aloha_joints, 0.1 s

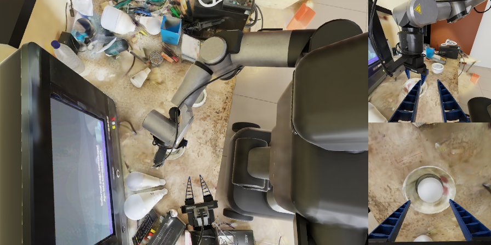R joints -70 -22 74 -69 114 -75 76, 375 -19 81, 0 0 -100, 98 -19 0, 84. L joints 12 25 5 -96 -63 -79 8, 258 120 219, 31 -95 -4, -95 -31 7, 32. Camera 298 119 1049, 3 -23 -97, -99 -15 0
[0.212, 0.443, 0.089, -1.682, -1.099, -1.374, 0.144, 0.32, -1.228, -0.379, 1.297, -1.201, 1.992, -1.315, 1.320, 0.83]

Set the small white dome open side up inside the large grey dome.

[0.212, 0.443, 0.089, -1.682, -1.099, -1.374, 0.144, 0.31, -1.228, -0.374, 1.302, -1.195, 1.997, -1.306, 1.319, 0.85]
